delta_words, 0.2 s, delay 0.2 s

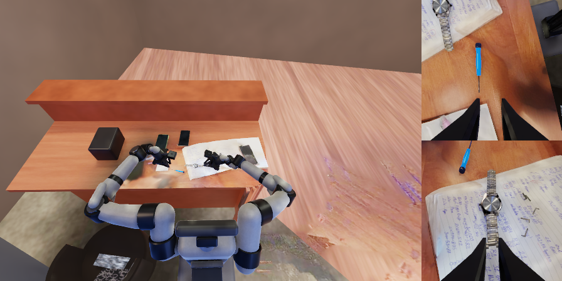R -17 1000 592, -78 61 9, 10 -3 99, 12. L -235 942 552, 41 91 -10, -24 0 -97, 21. Camera 1042, 1 79 62, 100 -2 0

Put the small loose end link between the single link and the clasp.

R up 5 away 2 tipaway 0 close 5 L right 0 tipaway 0 open 1
